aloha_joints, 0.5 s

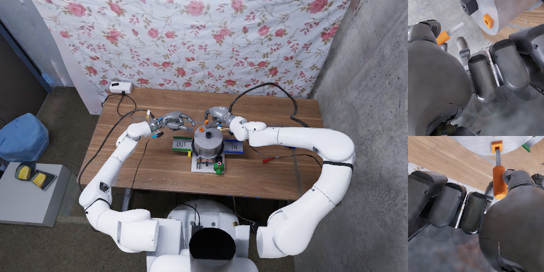R joints 71 -42 -134 -125 51 -24 -16, 556 25 297, 1 32 -95, -100 -7 -4, 15, tips -54 -151 227, -54 -174 228, -21 -142 134, -1 -145 130, 17 -145 120. L joints 30 54 32 -92 -40 -2 -35, 542 93 274, -41 -84 -35, 89 -29 -35, 28, tips -77 148 215, -76 186 216, -35 150 115, -15 151 116, 7 157 113. Camera -93 26 1264, 51 0 -86, 5 -100 2
[0.520, 0.944, 0.559, -1.606, -0.697, -0.030, -0.613, 0.29, -0.077, 0.148, 0.215, -0.076, 0.186, 0.216, -0.035, 0.150, 0.115, -0.015, 0.151, 0.116, 0.007, 0.157, 0.113, 1.231, -0.740, -2.345, -2.180, 0.882, -0.419, -0.271, 0.16, -0.054, -0.151, 0.227, -0.054, -0.174, 0.228, -0.021, -0.142, 0.134, -0.001, -0.145, 0.130, 0.017, -0.145, 0.120]

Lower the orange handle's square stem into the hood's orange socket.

[0.552, 0.959, 0.544, -1.627, -0.681, -0.055, -0.564, 0.31, -0.077, 0.148, 0.215, -0.076, 0.186, 0.216, -0.035, 0.150, 0.115, -0.015, 0.151, 0.116, 0.007, 0.157, 0.113, 1.186, -0.618, -2.276, -2.063, 0.950, -0.467, -0.227, 0.00, -0.054, -0.151, 0.227, -0.054, -0.174, 0.228, -0.021, -0.142, 0.134, -0.001, -0.145, 0.130, 0.017, -0.145, 0.120]
